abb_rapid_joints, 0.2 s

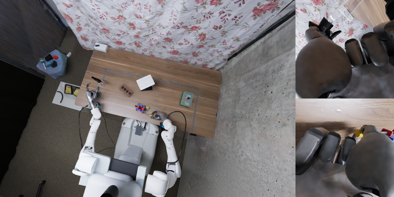R joints -64 -32 -13 -124 -26 -45 57, 395 -98 33, -36 69 -62, -74 20 65, 13, tips -24 -159 231, -23 -179 231, 0 -139 141, 17 -145 132, 34 -150 121. L joints 75 19 -10 -95 -1 -3 35, 531 502 132, 96 -20 -20, 19 98 -8, 83, tips -53 123 235, -54 223 233, -8 139 139, 10 147 132, 30 150 125. Camera 310 -83 1305, 19 5 -98, 25 -97 0
T_ROB_R: MoveAbsJ [-63.7,-32.0,-13.3,-123.6,-26.1,-44.9,56.8], vmax, fine, tool0;
T_ROB_R: g_MoveTo 12.8;
T_ROB_R: Set_thumb [-23.9,-158.7,231.1];
T_ROB_R: Set_index [-22.7,-179.3,230.8];
T_ROB_R: Set_middle [-0.3,-138.9,141.4];
T_ROB_R: Set_ring [17.4,-144.6,131.6];
T_ROB_R: Set_little [34.0,-149.8,121.2];
T_ROB_L: MoveAbsJ [75.2,19.3,-9.9,-95.1,-0.6,-2.6,35.3], vmax, fine, tool0;
T_ROB_L: g_MoveTo 83.4;
T_ROB_L: Set_thumb [-53.1,123.2,235.5];
T_ROB_L: Set_index [-54.0,222.6,232.8];
T_ROB_L: Set_middle [-8.4,139.1,139.3];
T_ROB_L: Set_ring [9.9,146.7,132.5];
T_ROB_L: Set_little [30.1,149.7,124.9];

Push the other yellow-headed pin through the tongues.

T_ROB_R: MoveAbsJ [-63.0,-31.6,-14.4,-123.8,-26.9,-45.9,56.5], vmax, fine, tool0;
T_ROB_R: g_MoveTo 0.0;
T_ROB_R: Set_middle [-0.3,-139.0,141.4];
T_ROB_L: g_MoveTo 85.2;
T_ROB_L: Set_thumb [-52.9,123.5,235.6];
T_ROB_L: Set_index [-53.7,221.8,233.0];
T_ROB_L: Set_middle [-8.4,139.1,139.4];
